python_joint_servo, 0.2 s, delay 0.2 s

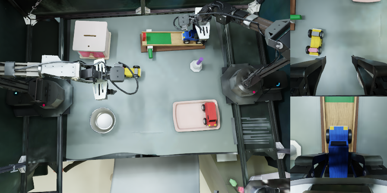R joints -54 2 29 8 55 -57, 254 -250 72, -1 12 -99, 100 1 0, 36. L joints -2 -21 31 1 55 -3, -3 140 192, -1 -42 -91, -100 0 1, 51. Camera -213 25 1029, 18 -1 -98, -6 -100 0
right.servo_j([-0.938, 0.033, 0.515, 0.136, 0.959, -0.998])
right.gripper.move(0.036)
left.servo_j([-0.038, -0.364, 0.538, 0.025, 0.952, -0.060])
left.gripper.move(0.051)

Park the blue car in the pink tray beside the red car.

right.servo_j([-0.926, -0.035, 0.462, 0.120, 1.070, -0.982])
right.gripper.move(0.000)
left.gripper.move(0.052)
